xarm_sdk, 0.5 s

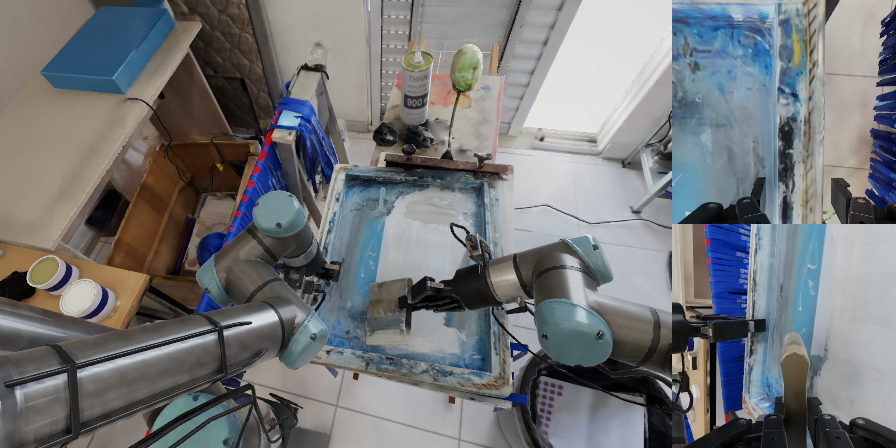R 303 22 94, -18 79 -59, 12 -58 -81, 21. L 341 236 29, 7 1 -100, -8 100 0, 57. Camera 58 16 775, 49 24 -84, 25 -96 -13
right.set_servo_cartesian([302.6, 22.1, 93.6, -126.2, 0.6, 12.3])
right.set_gripper_position(208)
left.set_servo_cartesian([340.5, 235.7, 28.9, 179.8, 4.2, -175.5])
left.set_gripper_position(550)

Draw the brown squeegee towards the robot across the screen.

right.set_servo_cartesian([300.4, 26.2, 79.8, -127.1, 6.9, 9.9])
right.set_gripper_position(346)
left.set_servo_cartesian([340.5, 235.6, 28.7, 179.8, 4.2, -175.6])
left.set_gripper_position(548)
